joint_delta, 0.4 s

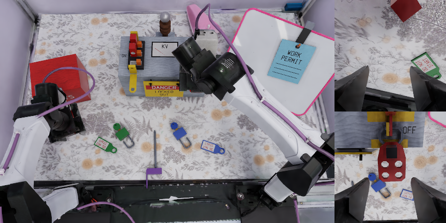R joints 41 103 103 -65 22 38, 331 -73 220, 54 -2 -84, -3 -100 0, 61. L joints 8 79 49 -50 -2 -11, 218 341 71, 17 6 -98, 34 -94 0, 56. Camera 22 27 893, 31 -1 -95, -3 -100 0

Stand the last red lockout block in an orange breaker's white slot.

R500500500500500500501 L595452489533698766501
